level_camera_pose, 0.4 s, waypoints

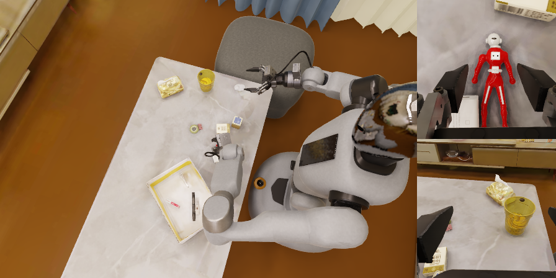R 179 1096 652, -95 28 15, 15 1 99, 98. L 71 1335 401, -11 90 41, 97 1 25, 57. Camera 1360, 1 95 31, 100 -1 0
R545774413405528515515501599098 L518834350489590541597501525057

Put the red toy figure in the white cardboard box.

L518837351489591541597500525053
